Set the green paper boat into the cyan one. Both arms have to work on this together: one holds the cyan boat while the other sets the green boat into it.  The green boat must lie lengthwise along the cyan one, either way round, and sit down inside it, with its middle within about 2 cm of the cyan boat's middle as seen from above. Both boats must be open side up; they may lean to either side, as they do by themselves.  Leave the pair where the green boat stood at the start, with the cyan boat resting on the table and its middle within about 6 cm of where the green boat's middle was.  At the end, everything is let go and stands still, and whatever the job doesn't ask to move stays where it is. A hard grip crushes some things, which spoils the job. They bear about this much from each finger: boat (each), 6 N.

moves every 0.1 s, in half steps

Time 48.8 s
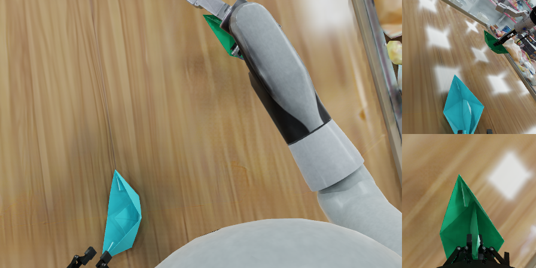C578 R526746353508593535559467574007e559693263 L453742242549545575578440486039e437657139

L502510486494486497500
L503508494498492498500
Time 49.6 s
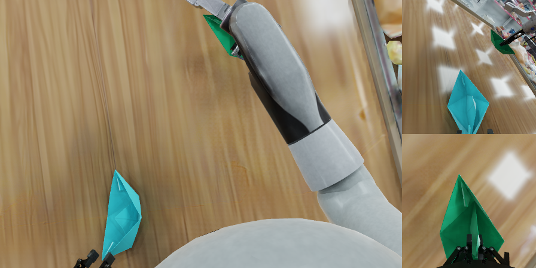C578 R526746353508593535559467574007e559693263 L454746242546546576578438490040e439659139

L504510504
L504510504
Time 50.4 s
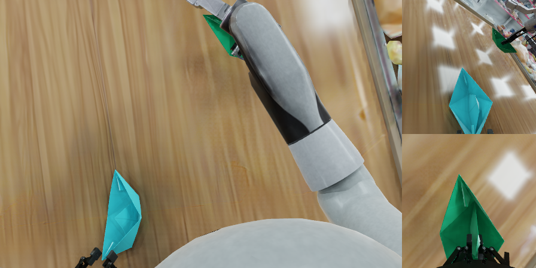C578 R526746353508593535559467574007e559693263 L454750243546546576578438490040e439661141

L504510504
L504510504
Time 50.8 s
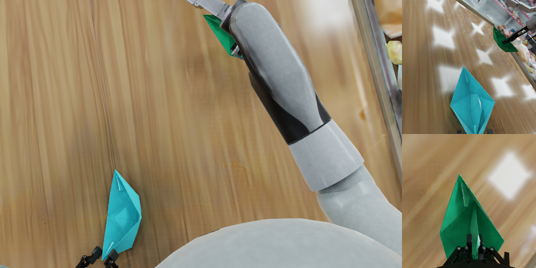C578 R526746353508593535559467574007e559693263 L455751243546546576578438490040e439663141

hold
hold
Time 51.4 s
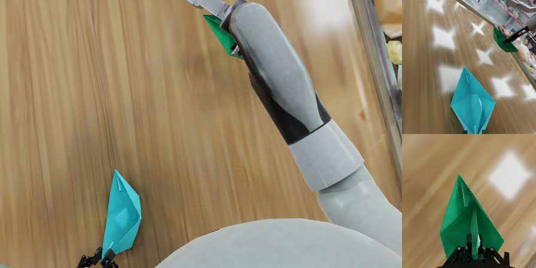C578 R526746353508593535559467574007e559693263 L455751243545546576578439490022e439663141

hold
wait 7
L500490500
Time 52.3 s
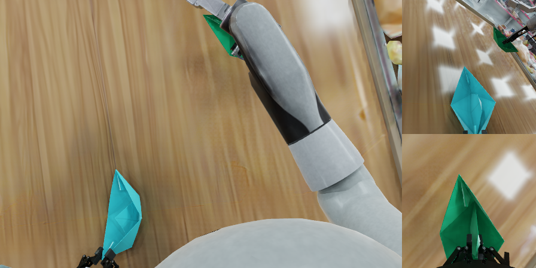C578 R526746353508593535559467574007e559693263 L455751244546546576578439490021e440663141

L500480500
L498468500
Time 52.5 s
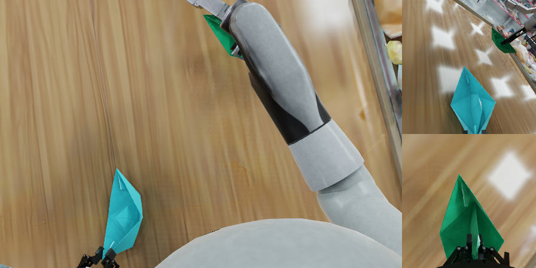C578 R526746353508593535559467574007e559693263 L455749244546546576578438490021e440661141

L496460500
L496474498
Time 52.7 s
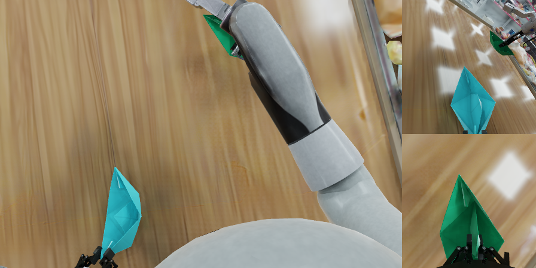C578 R526746353508593535559467574007e559693263 L455745244546545577578438490021e440659140

L496492498
hold
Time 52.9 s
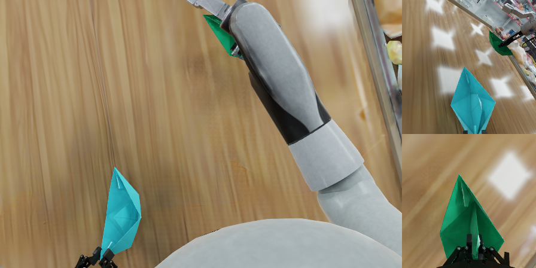C578 R526746353508593535559467574007e559693263 L455745244546546576578438490021e440659139

hold
hold
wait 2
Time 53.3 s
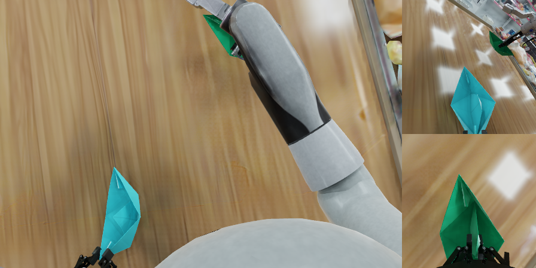C578 R526746353508593535559467574007e560693262 L455744244546546576578439490021e440658139

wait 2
R500496500506502503500 L500498500500502502500
R500494498509506505500 L502496502501504506500
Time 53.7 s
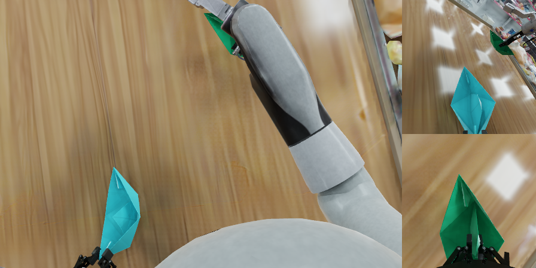C578 R526746354508592538560465572007e560694261 L455744244546546576579439490021e439658139

R499494492517510512500 L505494509503508512500
R497490490522512517500 L508492515504512517500
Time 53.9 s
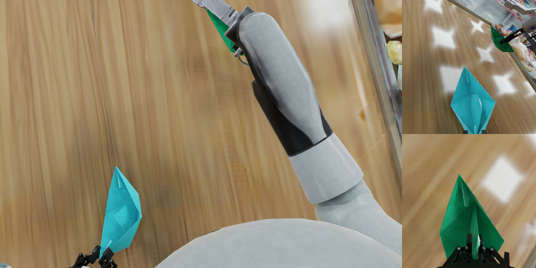C578 R527744354506589545564462567007e559697256 L455744245545548575581444487021e439658139

R498492484524512521500 L517490526506514517500
R498492482523514523500 L522490535506516519500
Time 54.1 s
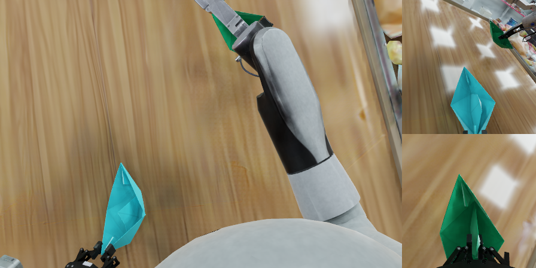C578 R527742353502585553570461560007e556700247 L457743247546550573584449482021e437659140

R500492480521516527500 L529488548506516519500
R500492480521516529500 L534488554508516519500
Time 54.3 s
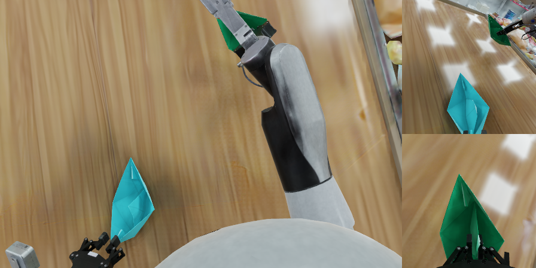C578 R527741352497580560576463553007e554702239 L459743251546552572587456476020e435661142

R504490482519516530500 L539488561510516517500
R508490483517516530500 L543488565510516517500
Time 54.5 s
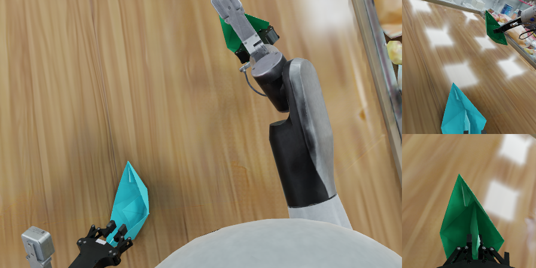C578 R527739351492575566583469546007e554703233 L463742257546554571588462471020e434664144

R510486487512516532500 L542490567510514517500
R510486485508516533500 L544490570510514515500
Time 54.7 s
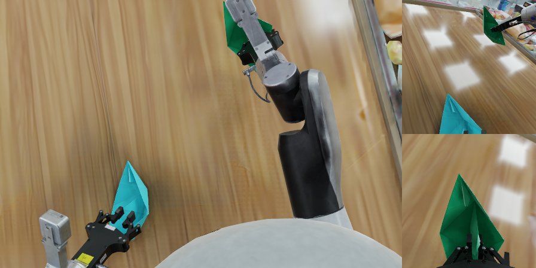C578 R528738349487571569589477540007e555704228 L467742263546555570589469466020e433669148

R512484487504516533500 L544492570508514515500
R512486487500516534500 L544490572508514515500
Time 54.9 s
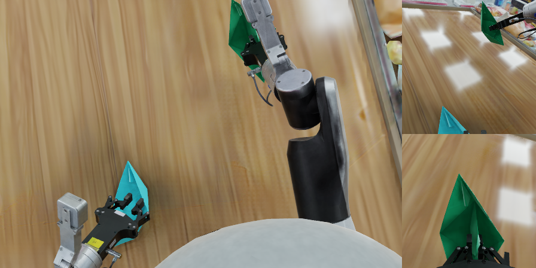C578 R528736348482568571593488535007e555704225 L471742270546556569588475461020e432675152

R511486489498516534500 L546490570511512513500
R513486489496516534500 L544492570511512513500
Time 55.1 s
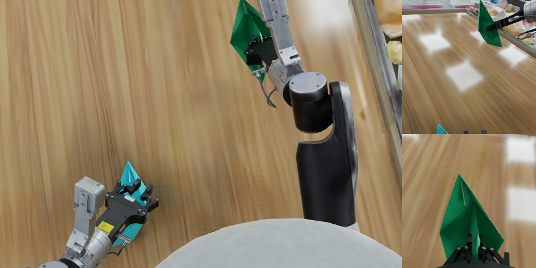C578 R529734347477567571595500530007e556704223 L475741276546556568588481456020e431680157

R514490488494514534500 L544496568509512513500
R516492488494514534500 L544494572511512513500
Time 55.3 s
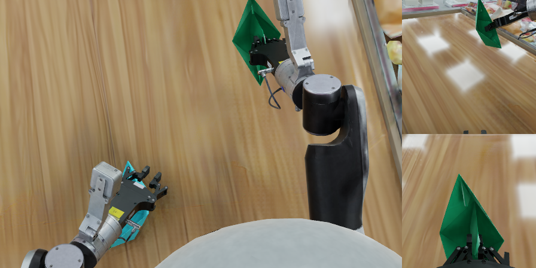C578 R530733346472565571596513526007e556704222 L479741283546557568587486452020e431685163

R516496488494516534500 L544494570511510513500
R514498488494516534500 L544496570511510511500
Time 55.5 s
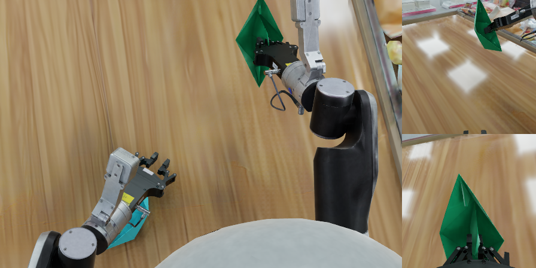C578 R531733345468563571595525520007e557704220 L483741289546557568586492449020e432690170

R514500486494516536500 L546496570511512511500
R514502486496516536500 L544498570511512513500
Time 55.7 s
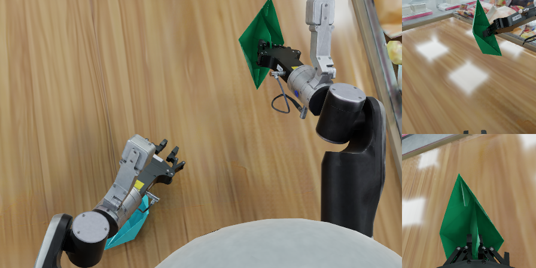C578 R532732343464559572591538515007e557704218 L487742296546557568584498445020e433693177

R514506486494516534500 L544498570511512513500
R514510486494516532500 L546500568511512511500
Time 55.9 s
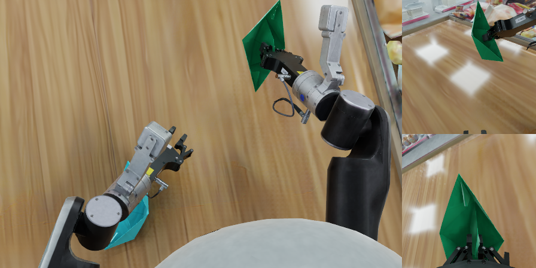C578 R533733342460556573586549509007e558704215 L491742302546557568581504442020e434697184

R514510488494518532500 L546500568511512511500e524526571
R512516485490518531500 L546500568512512514500
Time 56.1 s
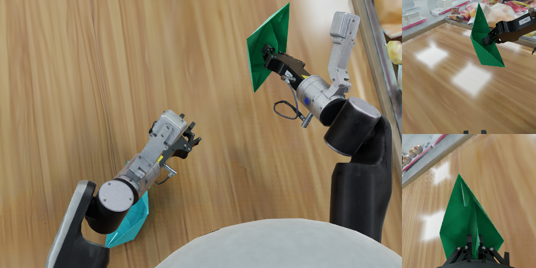C578 R534733341458553574580559503007e558704213 L495743309546557568579509439020e436699191

R510518487488520531500 L546500568512512514500
R509518489487522529500e512498481 L547502566512514514500
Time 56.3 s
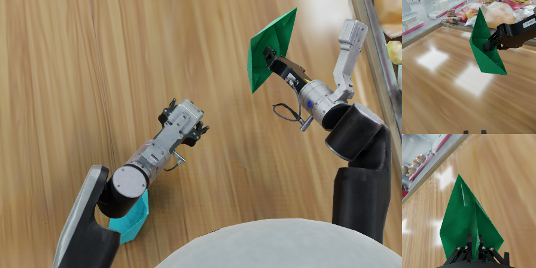C578 R535734340458551575573568494007e559704211 L500744315546556568575516436020e438700198

R505520489479522524500 L545504566514514514500
R503518490476520519500 L545506564516514514500
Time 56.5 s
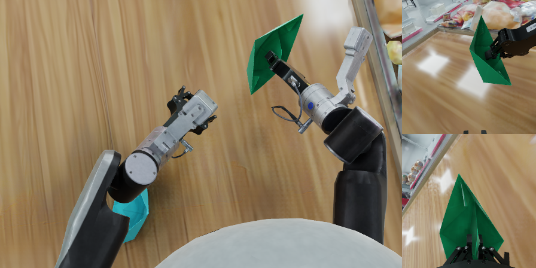C578 R536737338460554574566573482007e559704210 L504744321547555569571523434020e439701205

R498510496474520515500e503502512 L540508557516514516500
R498504502473520509500e503504523 L536508551516514516500
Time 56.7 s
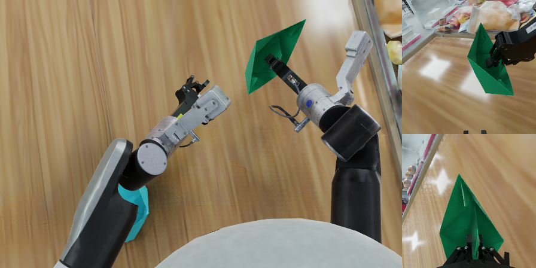C578 R536738337463560571561573470007e559704212 L507746326547554570566531432020e441701210

R495500505470518502500 L529510542516514514500
R495496509470518500500 L526512533516514514500
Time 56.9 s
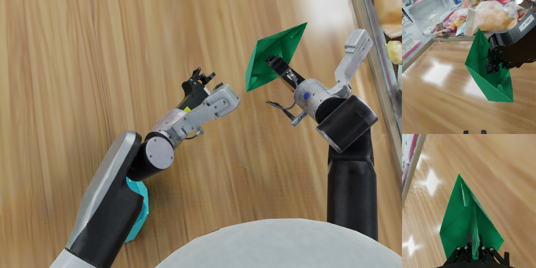C578 R536739337467569565559569457007e558704215 L510747330548552571561538431020e441701215

R491492511474518501500e494504550 L518512522514514514500
R491496509476514499500e500502548 L514510514513512512500
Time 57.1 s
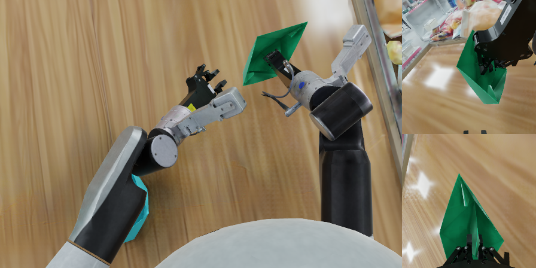C578 R535739338471575560556564447007e558704220 L511748332548551571557544430020e442701217

R495498509482508498500 L507510509511508507500
R495496511488506499500 L504508502507506505500
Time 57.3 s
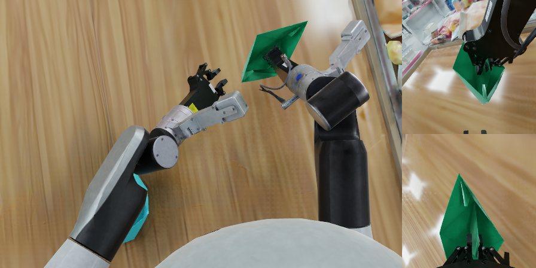C578 R535739338474579556555560442007e557704223 L512749333549550572554547430020e441700218

R495498505494504501500e510502517 L502504500504504504500
R496498504e517502506
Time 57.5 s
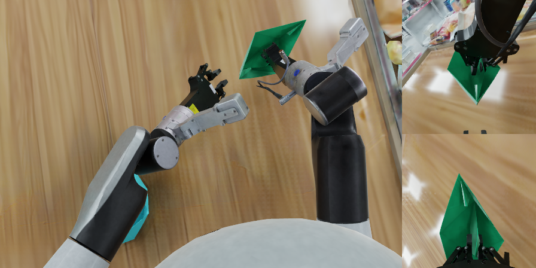C578 R534738339474579555554560441007e557705225 L512749333549550572553548430020e441700218

R504504500
R500504498
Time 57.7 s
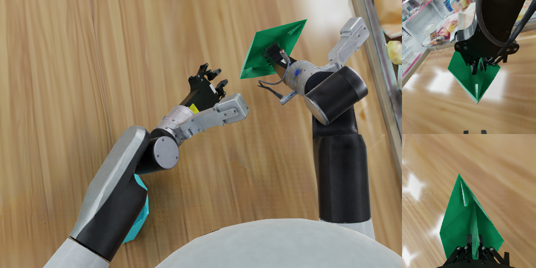C578 R535739339474579555554559441007e559705225 L512749333549550572553548430020e441700219

hold
hold
hold
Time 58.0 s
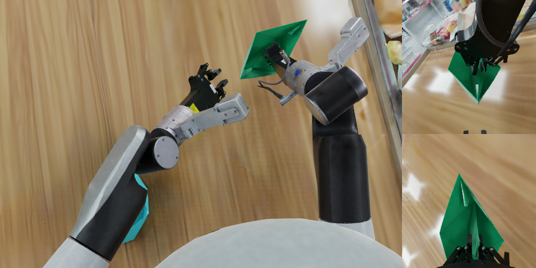C578 R535739339474579555554559440007e559705225 L512749333549550571552549430020e441700218

L489500487497498494521
L481498474495494489521
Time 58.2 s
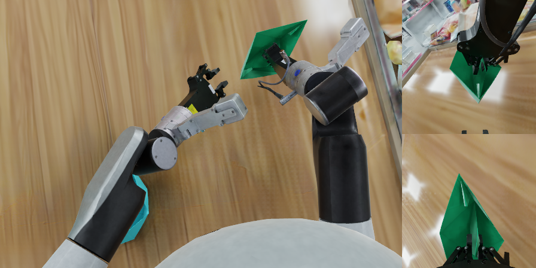C578 R535739339474579555554559440007e559705225 L511749332550549572554547430031e440700217

L462496445490490483515
L452492426487488476500
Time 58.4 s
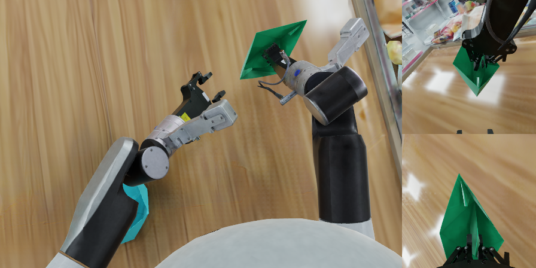C578 R535739339474579555554559440007e559705225 L507748326551548572560540431040e437700210

L438492412483486476500
L435488404483486476500
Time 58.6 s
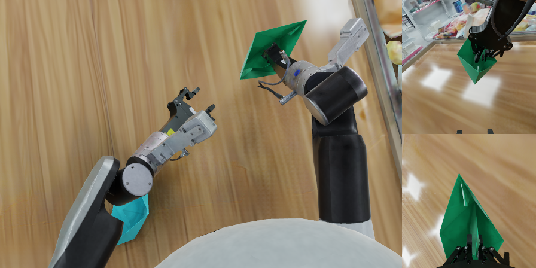C578 R535739339474579555554559440007e559705225 L501746317552547571566531432040e433699201

L433484401485486476500
L433484401485486476500
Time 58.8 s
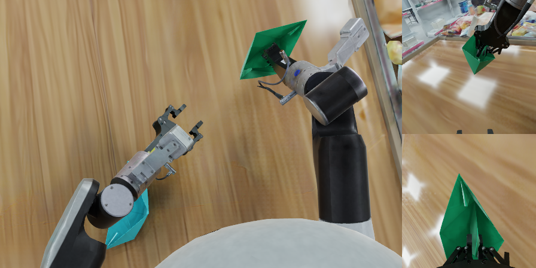C578 R535739339474579555554559440007e559705225 L495744308552547572572521434040e429696190

L433482401485488476500
L435482402484488478500
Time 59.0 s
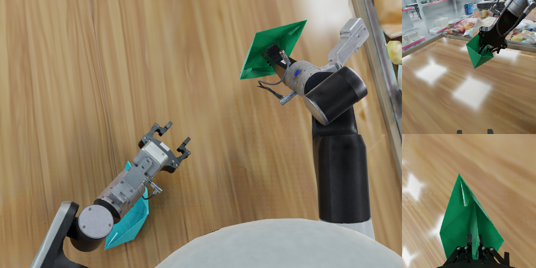C578 R535739339474579555554559440007e559705225 L488742299553545571576511436040e426692180

L433482401484488478500e480442399
L435482402485488476500e485434402
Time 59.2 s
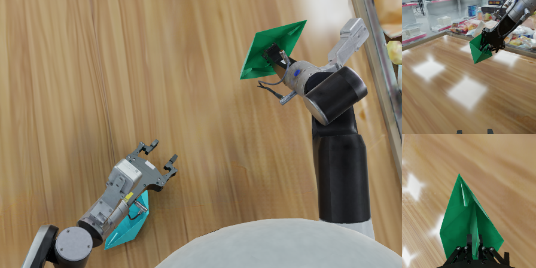C578 R535739339474579555554559440007e559705225 L482740289554544571579501439040e423686171

L433484401485486476500
L433486401484486478500
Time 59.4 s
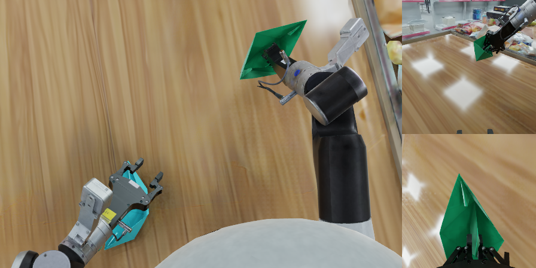C578 R535739339474579555554559440007e559705225 L475738280555543572582491443040e422678162

L433488399482486478500
L433490399481486476500
